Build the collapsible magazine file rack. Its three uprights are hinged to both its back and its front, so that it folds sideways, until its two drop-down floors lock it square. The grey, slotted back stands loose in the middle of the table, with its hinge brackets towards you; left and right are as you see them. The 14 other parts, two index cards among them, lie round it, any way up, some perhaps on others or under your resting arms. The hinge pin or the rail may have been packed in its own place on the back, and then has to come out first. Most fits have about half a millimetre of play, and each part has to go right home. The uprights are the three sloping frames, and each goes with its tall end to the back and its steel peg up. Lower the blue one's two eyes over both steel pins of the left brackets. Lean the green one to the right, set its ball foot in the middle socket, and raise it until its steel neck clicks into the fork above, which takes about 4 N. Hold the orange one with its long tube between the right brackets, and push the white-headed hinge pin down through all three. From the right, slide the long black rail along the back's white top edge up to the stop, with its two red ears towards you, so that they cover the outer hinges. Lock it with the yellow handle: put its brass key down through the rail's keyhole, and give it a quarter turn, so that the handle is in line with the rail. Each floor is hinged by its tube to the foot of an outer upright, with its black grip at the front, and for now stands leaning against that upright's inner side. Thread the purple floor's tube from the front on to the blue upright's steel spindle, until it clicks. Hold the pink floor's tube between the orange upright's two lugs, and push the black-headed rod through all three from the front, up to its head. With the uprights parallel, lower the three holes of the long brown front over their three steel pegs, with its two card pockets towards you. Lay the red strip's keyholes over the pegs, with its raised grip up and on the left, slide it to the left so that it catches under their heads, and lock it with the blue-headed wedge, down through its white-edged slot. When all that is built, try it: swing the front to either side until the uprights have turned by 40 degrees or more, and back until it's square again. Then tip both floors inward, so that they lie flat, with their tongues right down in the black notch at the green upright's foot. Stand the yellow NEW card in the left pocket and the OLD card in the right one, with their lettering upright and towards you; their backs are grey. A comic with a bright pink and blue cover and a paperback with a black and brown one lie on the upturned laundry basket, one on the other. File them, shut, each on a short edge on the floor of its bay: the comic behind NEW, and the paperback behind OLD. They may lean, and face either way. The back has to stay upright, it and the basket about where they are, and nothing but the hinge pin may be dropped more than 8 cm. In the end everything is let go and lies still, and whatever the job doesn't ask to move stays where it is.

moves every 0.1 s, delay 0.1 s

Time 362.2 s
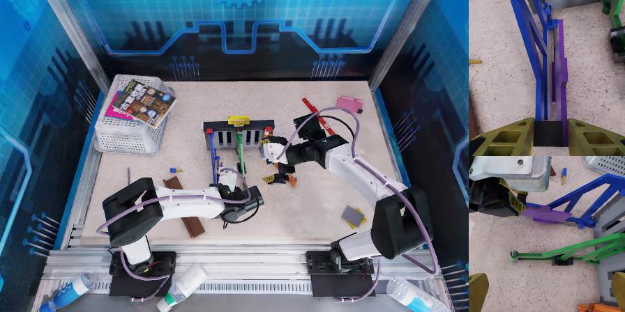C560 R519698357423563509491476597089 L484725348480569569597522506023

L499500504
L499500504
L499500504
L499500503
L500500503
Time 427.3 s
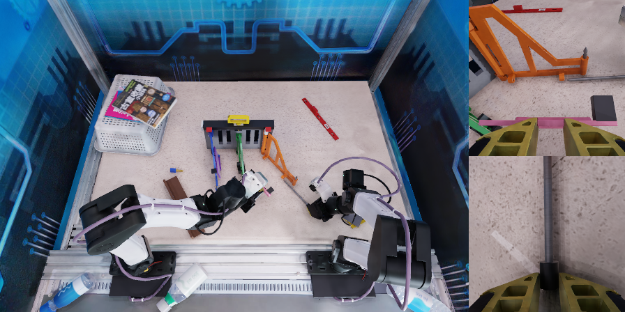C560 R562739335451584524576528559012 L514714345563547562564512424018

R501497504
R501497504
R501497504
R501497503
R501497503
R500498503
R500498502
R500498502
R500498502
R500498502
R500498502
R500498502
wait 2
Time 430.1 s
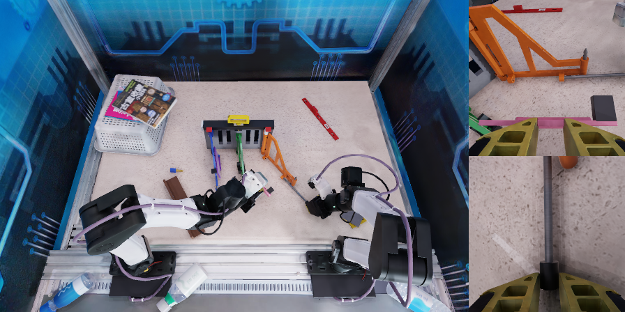C560 R561738337451583525577528558012 L514714345563547562564512424018

R500501504
R500501504
R500501504
R500500503
R500500503
R500500503
R500500503
R501501503
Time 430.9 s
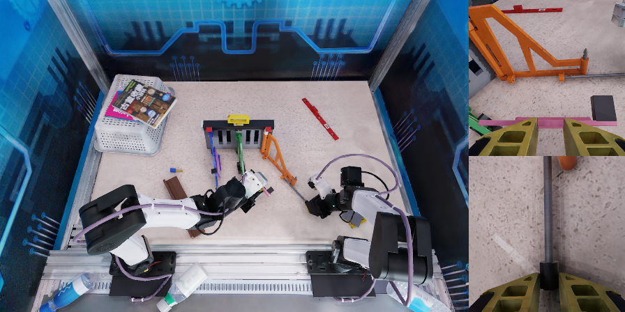C560 R561738337451583524577528558012 L514714345563547562564512424018

R501501503
R502500503
R502501503
R502501503
R502501503
R502501503
R502501502
R502500502
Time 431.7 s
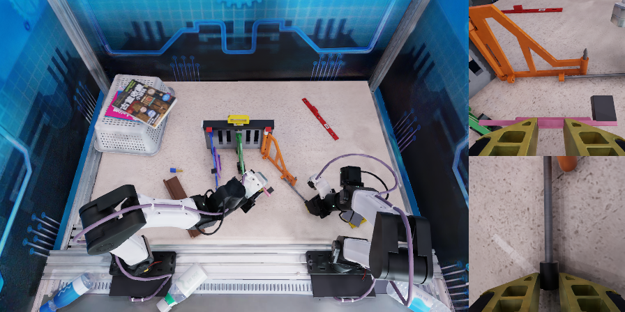C560 R561738338451583525577528558012 L514714345563547562564512424018

hold
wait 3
L505505505496502505490
L509510510492504510490
L517506523488505514490
L523504534486505516490
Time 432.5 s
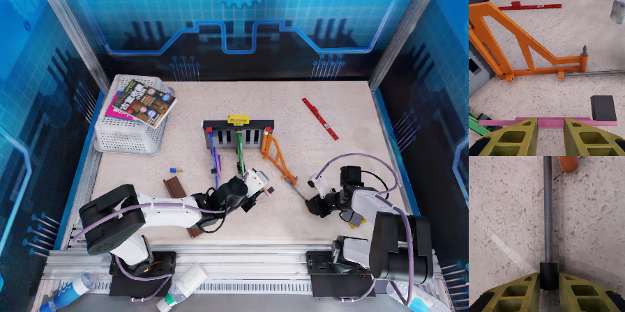C560 R561738338452584525577527558012 L517712347563551559563512423018

L521508539485503519490
L516514536484503521490
L514519533484502520490
L514520533485501518490
L512525526488501514490
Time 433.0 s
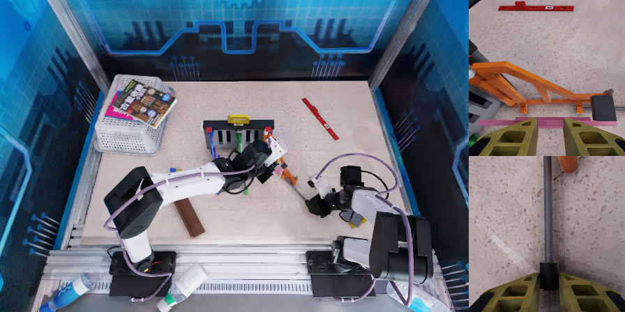C560 R561738338452584525577527558012 L528705366553564555563513424018

L511528519491501510490
L505534509493502508490
L504534505494502507490
L502527503495502505490
L502519503496502504490
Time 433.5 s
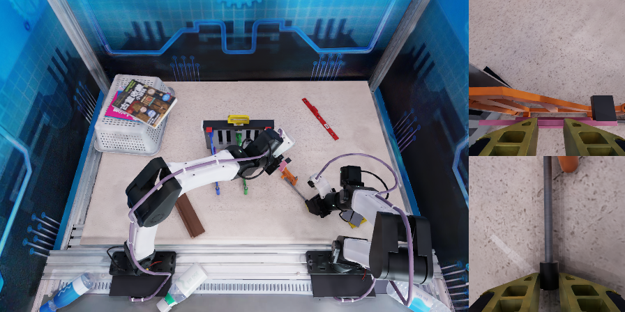C560 R561738338452584525577527558012 L531711371548571552563513424018

L502514503496502502490
L502513503497502502490
L502513503497502502490
L502513504497502502490
L502513503497502502490
L502513503497502502490
L502513503497502502490
L502513503497502502490
L502513503497502502490
L502511503497502502490
L501508503498501502490
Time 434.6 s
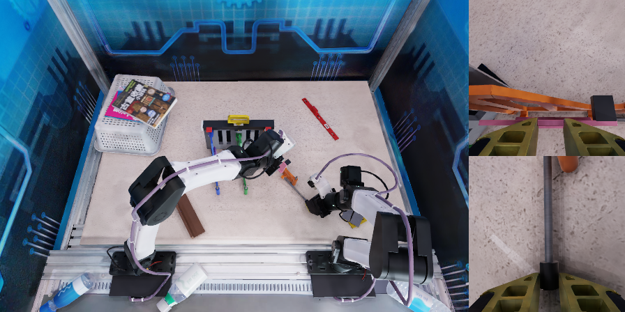C560 R561738338452584525577527558012 L531714371548572551562513423018

L500503501
hold
hold
hold
L500504500
L500507501
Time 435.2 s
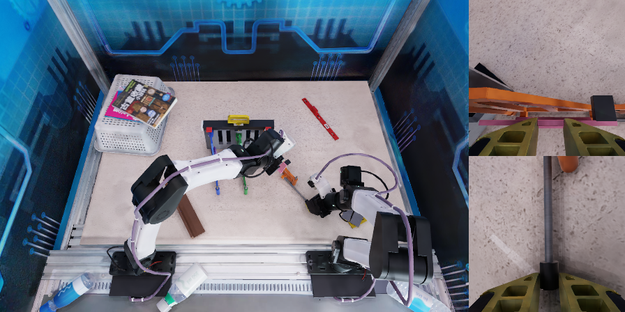C560 R561738338452584525577527558012 L531714372547572550562513423018

L500509501
L500511502
L501510502
L501510503
L502510503
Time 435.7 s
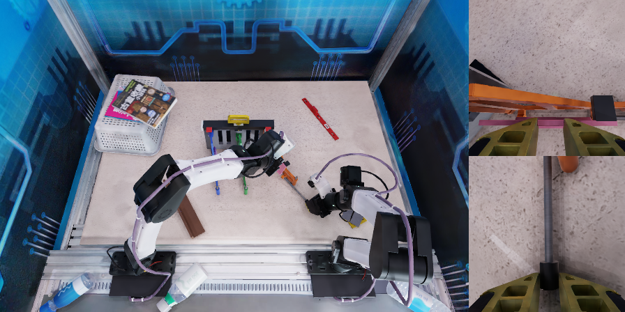C560 R561738338452584526577527558012 L531718372546574549561513422018

L502510504
L501507503
L501505502
L500504501
L500504501
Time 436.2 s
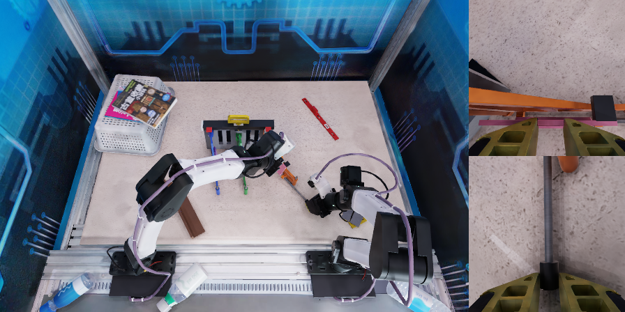C560 R561738338452584526577527558012 L532719373546574549562513422018

L500505500
L500505500
L500505500
L499505500
L499505500
L499505500
L499505500
L499505500
L499506500
L499506499
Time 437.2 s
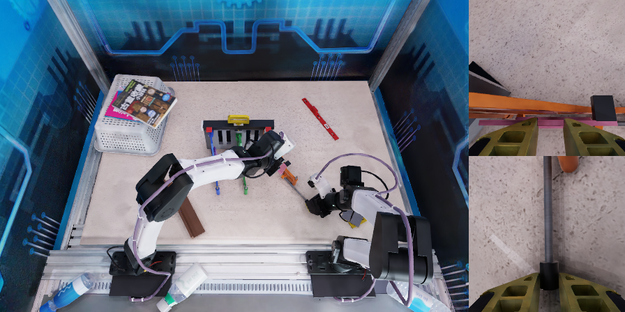C560 R561738338452584526577527558012 L532719373547573550562513422018

L499504500
L499503500
L499503499
L499503499
L499503499
L499503499
L499503499
L499503499
L499503499
L499503499
L499503499
